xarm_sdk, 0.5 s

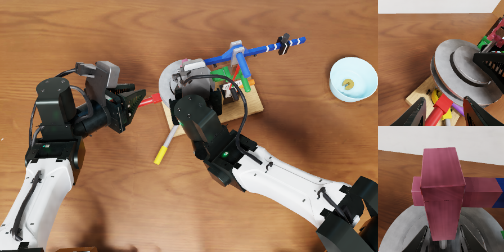R 389 44 182, 90 23 -38, 25 -97 0, 23. L 359 149 189, 64 -67 -37, -57 -74 36, 31. Camera 35 35 898, 33 1 -94, 1 -100 0
right.set_servo_cartesian([389.0, 44.1, 182.1, 179.9, -67.7, 14.3])
right.set_gripper_position(212)
left.set_servo_cartesian([359.0, 149.2, 189.5, 135.4, -58.7, 2.7])
left.set_gripper_position(282)

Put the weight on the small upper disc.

right.set_servo_cartesian([352.1, 14.8, 210.3, 184.3, -68.1, 10.0])
right.set_gripper_position(267)
left.set_servo_cartesian([358.9, 149.1, 189.3, 135.3, -58.7, 2.7])
left.set_gripper_position(274)
